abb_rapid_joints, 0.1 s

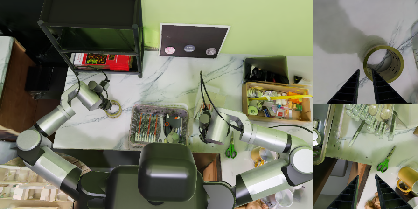R joints -104 -91 76 -139 -105 90 -35, 243 -265 176, 9 -16 -98, 32 -93 18, 35. L joints -61 77 -53 -103 82 74 66, 422 282 66, 23 -8 -97, -33 -94 0, 28. Camera 44 11 1186, 33 -1 -94, 3 -100 2
T_ROB_R: MoveAbsJ [-103.8,-90.9,76.0,-139.4,-104.7,90.3,-35.3], vmax, fine, tool0;
T_ROB_R: g_MoveTo 35.0;
T_ROB_L: MoveAbsJ [-61.3,77.5,-53.3,-102.8,81.5,73.6,66.4], vmax, fine, tool0;
T_ROB_L: g_MoveTo 27.7;

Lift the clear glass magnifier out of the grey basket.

T_ROB_R: MoveAbsJ [-104.9,-79.5,75.7,-137.3,-104.7,88.7,-32.4], vmax, fine, tool0;
T_ROB_R: g_MoveTo 37.3;
T_ROB_L: MoveAbsJ [-67.1,77.0,-51.2,-103.0,84.7,79.9,64.7], vmax, fine, tool0;
T_ROB_L: g_MoveTo 28.1;
